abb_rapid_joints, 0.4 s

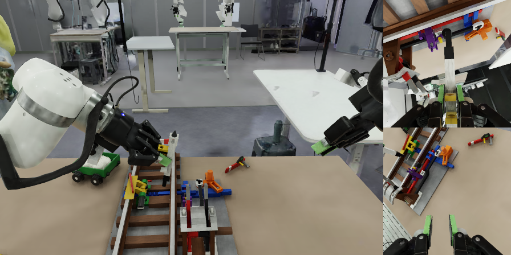R joints 3 -29 -10 -142 42 117 -54, 442 -317 240, 21 65 -73, 57 -69 -45, 25. L joints -59 -11 29 -133 -61 141 -61, 473 35 201, 12 -75 -65, 97 -5 23, 16. Camera -108 -34 557, 90 1 -43, 1 -100 -1
T_ROB_R: MoveAbsJ [2.8,-28.9,-9.7,-141.8,41.8,116.8,-53.8], vmax, fine, tool0;
T_ROB_R: g_MoveTo 24.7;
T_ROB_L: MoveAbsJ [-58.5,-10.5,29.4,-132.5,-61.3,141.3,-61.2], vmax, fine, tool0;
T_ROB_L: g_MoveTo 16.5;

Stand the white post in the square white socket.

T_ROB_R: g_MoveTo 24.0;
T_ROB_L: MoveAbsJ [-60.1,-2.9,30.7,-126.2,-77.1,133.8,-63.4], vmax, fine, tool0;
T_ROB_L: g_MoveTo 0.0;
